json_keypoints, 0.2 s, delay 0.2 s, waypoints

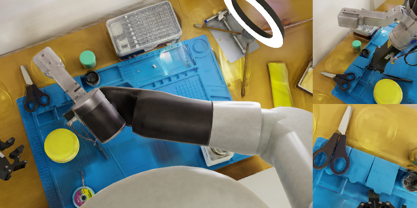R 432 55 14, 40 16 -90, 35 -94 -1, 0. L 369 201 101, 38 -66 -64, -86 -50 1, 17. Camera 110 -8 1107, 23 -9 -97, -36 -93 0
{"right": {"points": [383.4, 35.6, 122.1, 428.3, 64.0, 14.1, 435.4, 45.3, 13.9]}, "left": {"points": [322.9, 280.4, 178.2, 352.5, 191.3, 101.2, 384.8, 210.0, 101.0]}}

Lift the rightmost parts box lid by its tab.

{"right": {"points": [392.8, 30.4, 147.8, 449.2, 62.0, 46.2, 456.2, 43.2, 46.2]}, "left": {"points": [323.0, 280.4, 178.7, 352.4, 191.3, 101.5, 385.1, 210.5, 101.2]}}
